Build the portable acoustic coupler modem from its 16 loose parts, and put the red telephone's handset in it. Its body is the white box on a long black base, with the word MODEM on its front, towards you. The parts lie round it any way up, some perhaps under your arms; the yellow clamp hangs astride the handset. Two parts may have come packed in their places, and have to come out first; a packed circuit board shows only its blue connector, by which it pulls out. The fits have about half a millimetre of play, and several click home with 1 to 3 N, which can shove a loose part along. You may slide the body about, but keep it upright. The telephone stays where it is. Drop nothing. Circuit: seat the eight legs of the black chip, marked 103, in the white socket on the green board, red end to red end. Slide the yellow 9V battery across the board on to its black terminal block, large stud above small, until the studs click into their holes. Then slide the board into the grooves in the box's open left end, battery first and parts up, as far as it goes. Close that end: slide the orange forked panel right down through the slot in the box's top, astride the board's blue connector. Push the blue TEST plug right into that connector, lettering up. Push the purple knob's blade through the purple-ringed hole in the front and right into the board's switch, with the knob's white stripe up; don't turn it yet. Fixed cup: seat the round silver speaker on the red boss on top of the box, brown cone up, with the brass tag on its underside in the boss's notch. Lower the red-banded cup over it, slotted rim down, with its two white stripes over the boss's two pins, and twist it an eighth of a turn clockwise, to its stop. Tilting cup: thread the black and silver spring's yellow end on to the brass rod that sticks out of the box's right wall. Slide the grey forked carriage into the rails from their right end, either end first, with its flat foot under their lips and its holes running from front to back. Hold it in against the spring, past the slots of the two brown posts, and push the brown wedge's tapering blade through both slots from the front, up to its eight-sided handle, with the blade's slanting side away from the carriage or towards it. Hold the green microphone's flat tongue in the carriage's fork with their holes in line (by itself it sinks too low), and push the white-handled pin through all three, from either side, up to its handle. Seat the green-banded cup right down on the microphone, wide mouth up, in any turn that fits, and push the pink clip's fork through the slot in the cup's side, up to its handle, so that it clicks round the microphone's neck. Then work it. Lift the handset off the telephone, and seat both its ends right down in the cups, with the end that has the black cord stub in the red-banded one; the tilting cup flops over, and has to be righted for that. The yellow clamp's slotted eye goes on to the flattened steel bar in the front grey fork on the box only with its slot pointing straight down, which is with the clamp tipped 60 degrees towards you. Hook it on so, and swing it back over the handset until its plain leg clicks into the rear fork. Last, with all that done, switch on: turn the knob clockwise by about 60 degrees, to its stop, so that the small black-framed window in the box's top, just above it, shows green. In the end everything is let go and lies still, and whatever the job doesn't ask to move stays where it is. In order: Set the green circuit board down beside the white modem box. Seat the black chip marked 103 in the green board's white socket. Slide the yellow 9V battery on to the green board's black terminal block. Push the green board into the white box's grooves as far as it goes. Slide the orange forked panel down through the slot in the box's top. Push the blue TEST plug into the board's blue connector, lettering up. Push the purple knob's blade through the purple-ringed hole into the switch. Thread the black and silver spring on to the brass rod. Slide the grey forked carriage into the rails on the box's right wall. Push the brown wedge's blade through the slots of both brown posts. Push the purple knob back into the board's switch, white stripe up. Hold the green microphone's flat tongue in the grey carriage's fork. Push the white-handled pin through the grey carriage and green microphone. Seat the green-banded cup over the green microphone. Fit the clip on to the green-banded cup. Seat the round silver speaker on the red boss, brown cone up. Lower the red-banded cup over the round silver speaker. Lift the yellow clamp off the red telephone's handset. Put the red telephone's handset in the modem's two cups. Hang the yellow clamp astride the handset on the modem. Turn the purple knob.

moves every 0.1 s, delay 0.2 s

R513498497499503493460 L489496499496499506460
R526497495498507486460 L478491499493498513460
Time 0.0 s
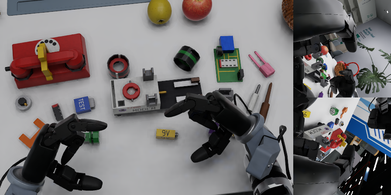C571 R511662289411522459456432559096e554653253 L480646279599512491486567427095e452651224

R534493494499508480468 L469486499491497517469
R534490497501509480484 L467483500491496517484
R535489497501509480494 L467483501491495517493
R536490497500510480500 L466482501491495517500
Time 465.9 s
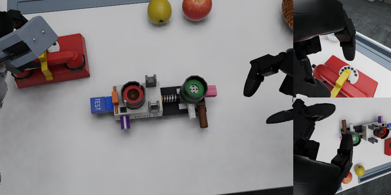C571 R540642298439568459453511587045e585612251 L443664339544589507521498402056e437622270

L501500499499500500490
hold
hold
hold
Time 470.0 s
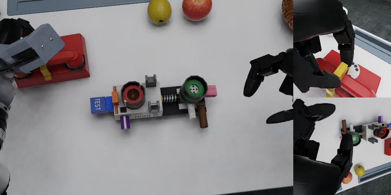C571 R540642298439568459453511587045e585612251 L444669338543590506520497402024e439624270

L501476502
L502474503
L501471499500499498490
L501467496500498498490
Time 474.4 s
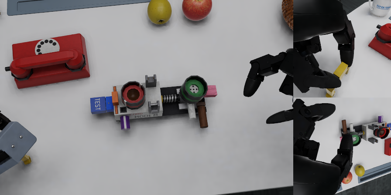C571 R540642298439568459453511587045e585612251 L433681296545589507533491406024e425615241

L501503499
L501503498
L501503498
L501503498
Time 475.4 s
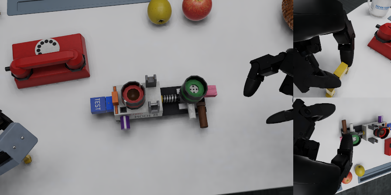C571 R540642298439568459453511587046e585612251 L433681296545589508533492406024e425616242

L500502498
L500502498
R496511499507502502500 L500501499499500500521
R494521499515504505500 L500500500500500500521
R491527499520504506500 L500500500500500500515
R489525501523503506500 L500496503502500500511
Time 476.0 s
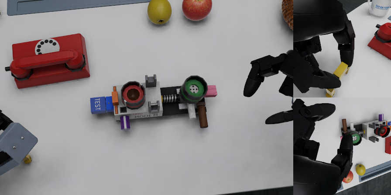C571 R539646298436568465457506590046e585615249 L433682295545589506533490406030e425616242

R488526500523503505500 L498489502502500500508
R489530497522503505500 L497482502502500500507
R490531497521504504500 L498474510502502501506
R490532496521503504500 L501470518502504502506
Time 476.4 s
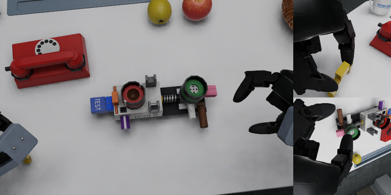C571 R536655299428568488464478590046e583625243 L432680295543590506533491406035e425615242

R490529495518502504500 L506474530502504503505
R490526494515501504500 L509480538502504503505
R491523494513501503500 L511486541501503503505
R490522494513501503500 L508488541501502503505
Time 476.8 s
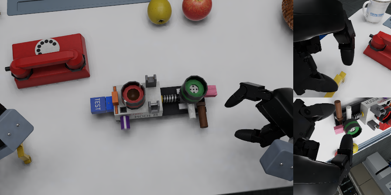C571 R533665299423563510472453584046e578637240 L435672305542590504528491404035e425614245

R490522494513501504500 L507488541502501503505
R489522494513501504500 L507488542502501503505
R491515494508499503500 L507488542502502504505
R493508493503498501500 L506490540501502504505
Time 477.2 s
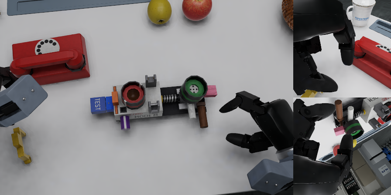C571 R532671300422558523478440577046e574642239 L438671317541591503526492404036e428619253

R495503494 L505491537502501504505
R494501495 L503491528502501503500
R494501495 L503494523502501503500
R494501495 L504497520503502502500
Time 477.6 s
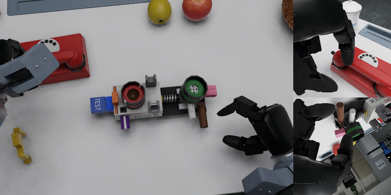C571 R532673299422558524477437575046e572644240 L441670328538593501524491403036e432622263

R495500496 L506498520503503502500
R496499498 L504496517503503502500
R497499499 L504494515503503502500
L504494513503503501500
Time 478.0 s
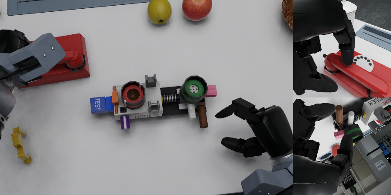C571 R531673298421557523477438575046e572644240 L442672333535593500523491403036e436624268

L504494513503503501500
L505494513503503501500
L505494513504502501500
L504493511504502501500
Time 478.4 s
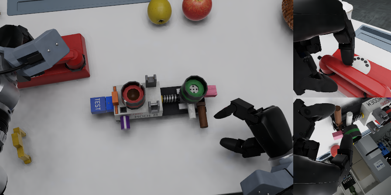C571 R530673298421557523477438575046e572644240 L442673336534594499522491403036e439625270

L503491509503502500500
L503490508503502500500
L504490507503502500500
L504491507503502500500
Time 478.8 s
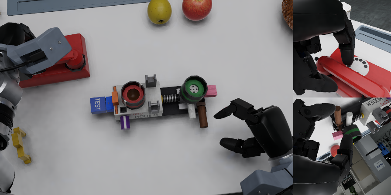C571 R530673298421557523477438575046e572644240 L442674337533594500522492403036e441625272

L504490507504502500500
L503493505503501500500
L502495503
L500497502
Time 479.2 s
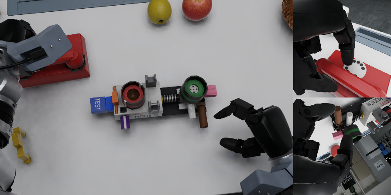C571 R530673298421557523477438575046e572644240 L443672338533594501520494402036e441625272

L499498501
hold
hold
hold
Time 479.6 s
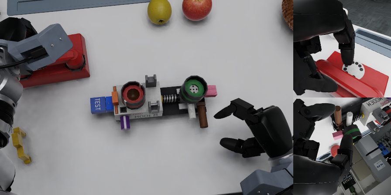C571 R530673298421557523477438575046e572644240 L443671339533594502520495402036e441625273

hold
L501505500
L502509500
L502512499
L501513498
L500511497
L500510498
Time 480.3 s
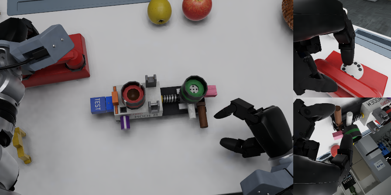C571 R530673298421557523477438575046e572644240 L444673339533594503521496402036e443626273

L501510498
L501512498
L500512497
L500510496
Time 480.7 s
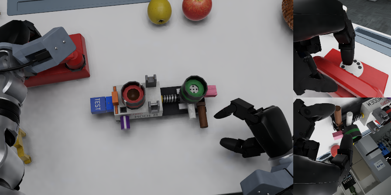C571 R530673298421557523477438575046e572644240 L444675340533594503521496402036e444627274

L500507496
L500505497
L500505497
L499505497
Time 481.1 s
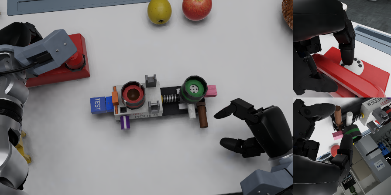C571 R530673298421557523477438575046e572644240 L445677339534594503521496402036e445628274

L500505497
L500504498
L501503498
L500502499
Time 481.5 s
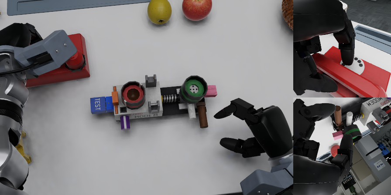C571 R530673298421557523477438575046e572644240 L444677339533594503521496402036e445628274

hold
hold
hold
L501499500499501499470
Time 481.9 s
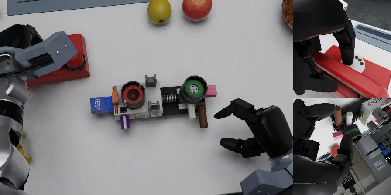C571 R530673298421557523477438575046e572644240 L444678339533594502521495402036e445628274

L501499500499501499470
L500499501500500500478
L501498501501500500488
L501498501501500500488
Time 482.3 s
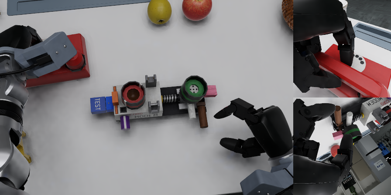C571 R530673298421557523477438575046e572644240 L444678338534594501520494402023e445628274

L501498501501500500488
hold
hold
hold
